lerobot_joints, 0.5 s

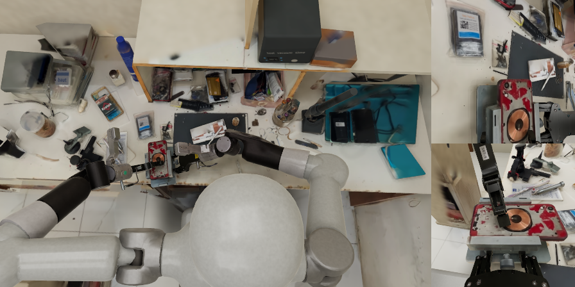R joints 64 14 -95 -80 52 11 27, 315 221 76, -15 85 -51, 99 17 -1, 45. L joints -7 107 45 -120 -132 24 -3, 298 295 97, 35 -49 -80, 16 -81 56, 69. Camera 54 47 1168, 31 1 -95, 4 -100 0
{"right_j1.pos": 63.7, "right_j2.pos": 14.2, "right_j3.pos": -95.4, "right_j4.pos": -79.7, "right_j5.pos": 51.6, "right_j6.pos": 11.2, "right_j7.pos": 27.0, "right_grip.pos": 65, "left_j1.pos": -6.7, "left_j2.pos": 106.9, "left_j3.pos": 45.1, "left_j4.pos": -120.3, "left_j5.pos": -132.4, "left_j6.pos": 23.7, "left_j7.pos": -2.7, "left_grip.pos": 100}

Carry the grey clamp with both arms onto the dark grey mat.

{"right_j1.pos": 68.0, "right_j2.pos": 14.3, "right_j3.pos": -95.6, "right_j4.pos": -63.8, "right_j5.pos": 50.6, "right_j6.pos": -1.3, "right_j7.pos": 48.9, "right_grip.pos": 67, "left_j1.pos": -8.3, "left_j2.pos": 88.0, "left_j3.pos": 35.6, "left_j4.pos": -125.0, "left_j5.pos": -140.7, "left_j6.pos": 17.0, "left_j7.pos": 24.5, "left_grip.pos": 100}
